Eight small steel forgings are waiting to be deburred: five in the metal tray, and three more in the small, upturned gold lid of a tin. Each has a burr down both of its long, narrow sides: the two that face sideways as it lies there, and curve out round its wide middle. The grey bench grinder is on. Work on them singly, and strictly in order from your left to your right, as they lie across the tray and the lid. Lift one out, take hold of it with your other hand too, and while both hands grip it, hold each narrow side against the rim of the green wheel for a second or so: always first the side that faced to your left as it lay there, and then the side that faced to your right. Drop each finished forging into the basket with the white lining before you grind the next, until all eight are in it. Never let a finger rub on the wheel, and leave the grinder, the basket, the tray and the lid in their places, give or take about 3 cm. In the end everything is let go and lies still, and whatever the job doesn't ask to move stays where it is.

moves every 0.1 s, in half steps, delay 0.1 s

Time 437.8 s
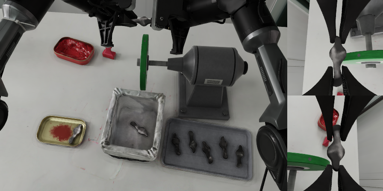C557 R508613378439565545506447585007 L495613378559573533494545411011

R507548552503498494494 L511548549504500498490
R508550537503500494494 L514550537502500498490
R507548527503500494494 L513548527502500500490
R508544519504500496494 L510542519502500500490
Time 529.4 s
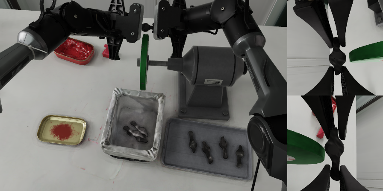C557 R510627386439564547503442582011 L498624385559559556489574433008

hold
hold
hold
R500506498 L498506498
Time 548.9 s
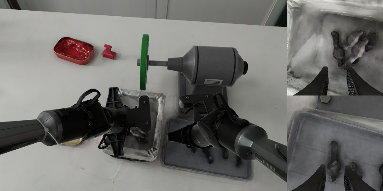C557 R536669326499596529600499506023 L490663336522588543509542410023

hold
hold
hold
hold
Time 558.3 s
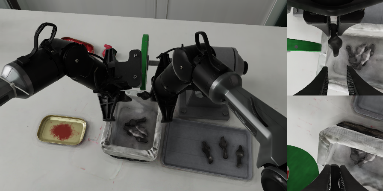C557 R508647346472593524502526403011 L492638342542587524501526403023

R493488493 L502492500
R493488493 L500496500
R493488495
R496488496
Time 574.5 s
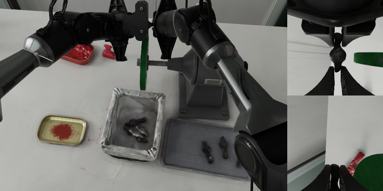C557 R510626388473568568500571430011 L497623385549558565503574432008

hold
hold
hold
hold
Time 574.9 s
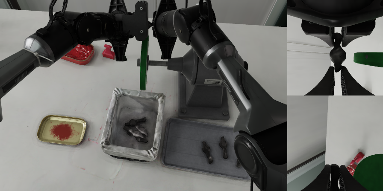C557 R510626388473568568500571430011 L497623385549558565503574432008

hold
hold
hold
hold
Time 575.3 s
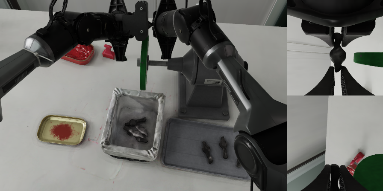C557 R510626388473568568501571430011 L497623385549558565503574432008

hold
hold
hold
hold
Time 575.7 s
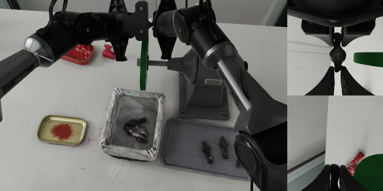C557 R510626388473568568501571430011 L497623385549558565503574432008

hold
hold
hold
hold
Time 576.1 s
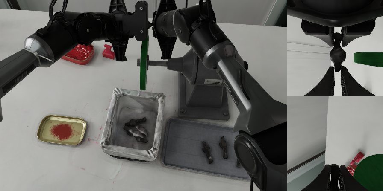C557 R509626388473568568501571430011 L497623385549558565503574432008

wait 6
R497502492 L497502492
R496502482 L496504484
R496504480 L496504482
R498502484 L498502484
R499502490 L499502490
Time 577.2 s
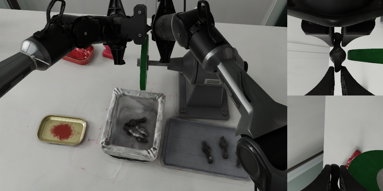C557 R508627386473568568500571429011 L496623382548559565502573432008

R499504494 L501504494
hold
hold
L504502502
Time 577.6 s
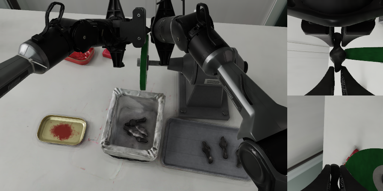C557 R508627384473568568501571430011 L496624381548558565502574432008

hold
L502502500
R502502500 L502502500
L502504500
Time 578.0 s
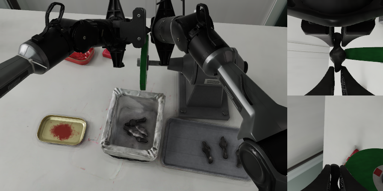C557 R508627384473568569501571430011 L496624381548558565502574433007

L502504500
R502502500
R502504498
hold
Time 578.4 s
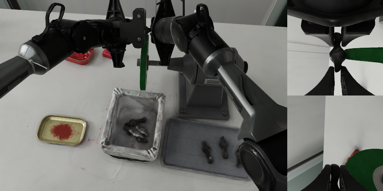C557 R508627384473567569501572430011 L496624381549558565502574433007

L502504500
R500504498 L502504500
L502504500
R500504498 L502504500
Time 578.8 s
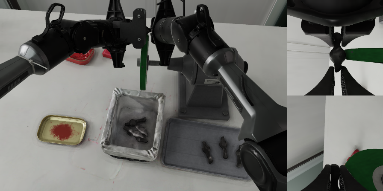C557 R508627384473567569501572430011 L496624381549558566502574433007

R500504498 L500504500
R501492508 L501492508
R502480516 L502480516
R502474520498500500514 L502476520
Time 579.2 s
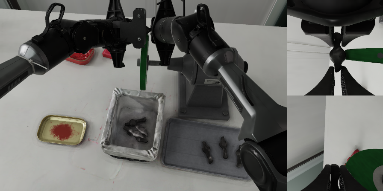C557 R508626385473567569501572430011 L496623381549558566502574433007

R500476522500500500513 L502476522
R503474514498500500509 L500480520
R524486518 L499474514
R547494509493508495500 L499464510
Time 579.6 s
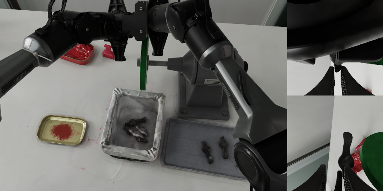C557 R503616384469565569501573432022 L497622385548559565502574432007

R556492500493508495500 L499464508
R579500490495504490500 L503466486498498496494
R597504482496500484500 L506464463493500495494
R586520475498492476500 L504462439489498495494
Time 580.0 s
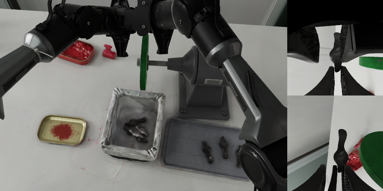C557 R506613380469567567504572431022 L499619385550559564501573432007

R570530477501486472500 L500458424487498495494
R557542490499490474500 L503454429491498495494
R552552495499490474500 L504452421491500495494
R550552495497490472500 L501458415489500495494
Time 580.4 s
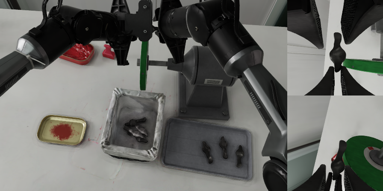C557 R510613372469569565520572433022 L500617375549563560502568427007

R547552491499488472500 L499464408485498495494
R547550487499486472500 L494476406482496498494
R547552485499486470500 L490488405480496500494
R547554487499486470500 L488494405480496500494
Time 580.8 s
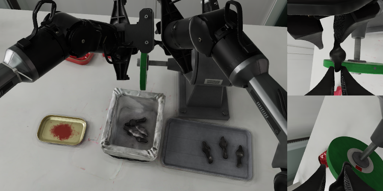C557 R512616367470572562536569437022 L500617362548569554503561421007

R547558487499484470500 L487506411480494502494
R551558485499484470500 L482518419479492506494
R553554485499484470500 L479528428477490508494
R553554485499484470500 L473538436477488512494
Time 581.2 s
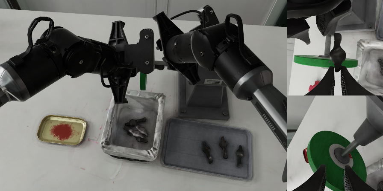C557 R513622360471576558552564443022 L498622348544577546503550414007

R553556485499484470500 L472544443477488514494
R553558485497484470500 L473544449479488514494
R557560484497484470500 L471546451479488514494
R558562482497484470500 L469550453482488516494
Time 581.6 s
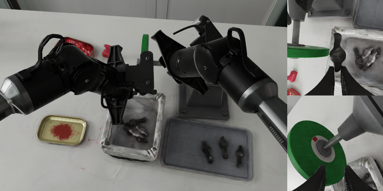C557 R516627353472579554567556451022 L495632339535586537504538408007

R558562482497484470500 L469550455482488516494
R562564480497482470500 L474558466487490513494
R564566477497480468500 L480566478491492511494
R560560482495482470500 L485562488495494509494
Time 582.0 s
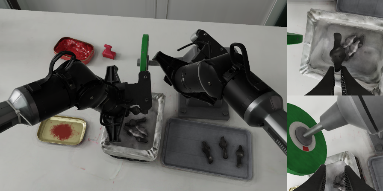C557 R519634346475583550579547462022 L490643332525592530506529405007

R564566475495480470500 L491558495
R569572469495478468500 L496556500
R564562479495484472500 L500538502
R568562479493484473500 L500530502
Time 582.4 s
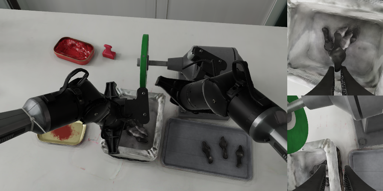C557 R523641339478587545590536475022 L488656330521594528507527404007

R572564473493482471500 L500526502
R568560477493484475500 L500518502
R570564473491482475500 L502506502
R573566468491480473500 L502494502
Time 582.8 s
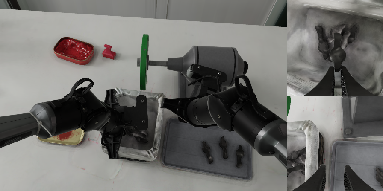C557 R528648332482590540596525488022 L488662330521594528507527404007

R567560471492484477500 L502490502
R569560467490484477500 L502488502502498498518
R571562463489482475500 L502488502500498498518
R563554471490486479500 L502488502502498498512
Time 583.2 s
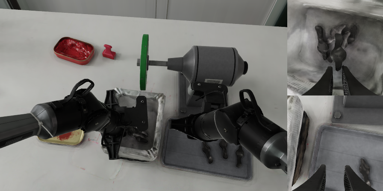C557 R534655324485593535599515501022 L488662330521593528507527404017

R561552470490486481500 L500490502
R559546472490488481500 L500490502
R556542474490490483500 L502490502
R552540479490494485500 L502492502
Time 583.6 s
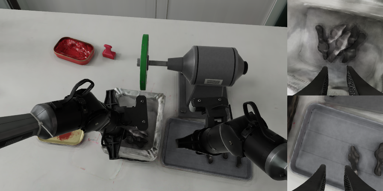C557 R538660318489595530599508513022 L488662330521593529508528404024

R551536483493496487500 L500494500
R549534485493496489500 L500494502
R545530487493498489500 L500496500
R542526494493500491500
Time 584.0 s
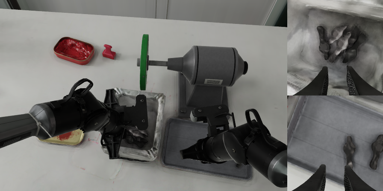C557 R541663314491596527598504519022 L488661330522593529508528404024

R540524494493502491500
R539524492493502491500
R541526490493502491500
R541528488493502491500
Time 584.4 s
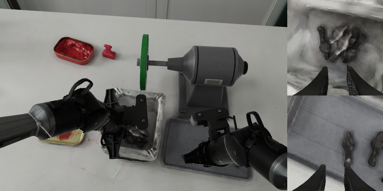C557 R542665312491596526597503523022 L488661330522593529508528404024

R539524492493502491500
R536520498495504492500
R534518502495506492500
R534518502495508492500
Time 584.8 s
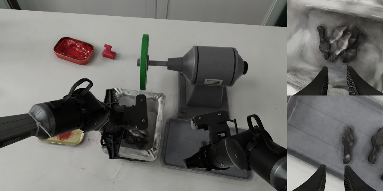C557 R543666311492597525597502525022 L488661330522593529508528404024

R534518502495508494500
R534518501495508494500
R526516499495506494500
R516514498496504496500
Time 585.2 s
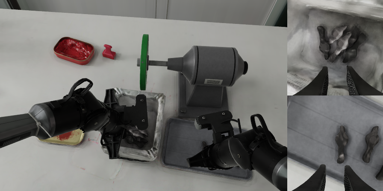C557 R546666311494597525597501523022 L488661330522593529508528404024

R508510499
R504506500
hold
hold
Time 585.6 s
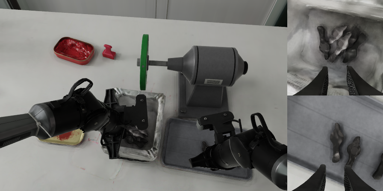C557 R547668311495597523597499522022 L488661330522593529508528404024

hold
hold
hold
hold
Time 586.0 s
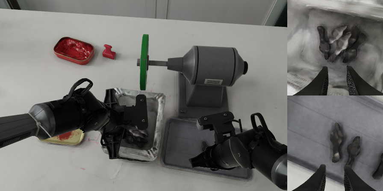C557 R547668311495597523597499522022 L488661330522593529508528404024

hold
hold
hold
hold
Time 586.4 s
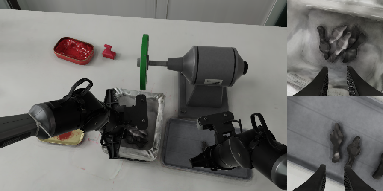C557 R547668311495597523598499522022 L488661330522593529508528404024

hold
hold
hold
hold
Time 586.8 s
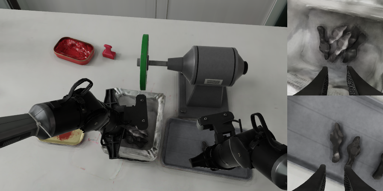C557 R547668311495597523598499522022 L488661330522593529508528404024

hold
hold
hold
hold
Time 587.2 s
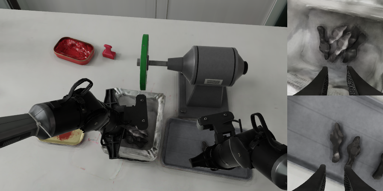C557 R547668311495597523598499522022 L488661330522593529508528404024

hold
hold
hold
hold
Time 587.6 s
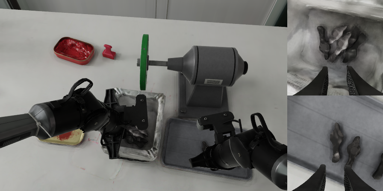C557 R547668311495597523598499522022 L488661330522593529508528404024

hold
hold
hold
hold
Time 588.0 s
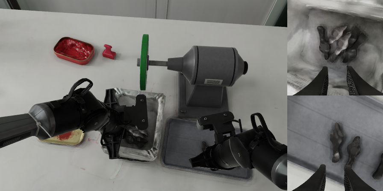C557 R547668311495597523598499522022 L488661330522593529508528404024

hold
hold
hold
hold
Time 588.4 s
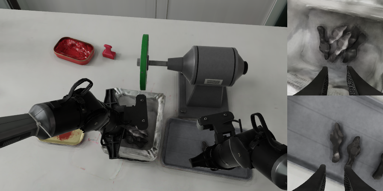C557 R547668311495597523598499522022 L488661330522593529508528404024

hold
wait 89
R498512504
R499522508500500498500
R497524510
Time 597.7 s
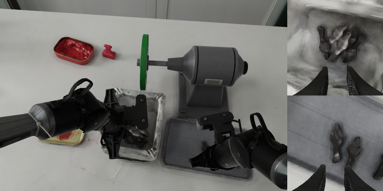C557 R547669312495597523598500522022 L488661330522593529508528404024

R497522508
R499518508
R499518506
R499514506502498496500
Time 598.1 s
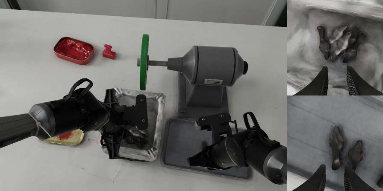C557 R547672313496597523598500521022 L488661330522593529508528404024

R498514504
R498516504
R496514504
R496508502
